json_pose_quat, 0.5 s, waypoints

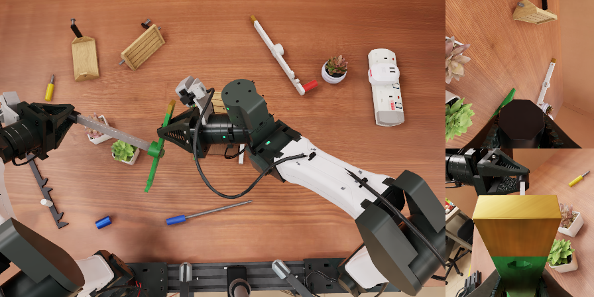R 278 130 202, 10 95 -28, 78 -26 -58, 20. L 326 333 179, 64 -50 -58, 50 -31 81, 24. Camera 27 19 880, 30 0 -95, -3 -100 -1
{"right": {"position": [0.278, 0.130, 0.202], "rotation": [0.521, -0.735, -0.318, -0.296], "gripper": 0.020}, "left": {"position": [0.326, 0.333, 0.179], "rotation": [0.418, 0.786, 0.416, 0.185], "gripper": 0.024}}

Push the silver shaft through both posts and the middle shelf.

{"right": {"position": [0.280, 0.129, 0.196], "rotation": [0.514, -0.743, -0.313, -0.292], "gripper": 0.000}, "left": {"position": [0.327, 0.334, 0.179], "rotation": [0.412, 0.789, 0.413, 0.190], "gripper": 0.000}}
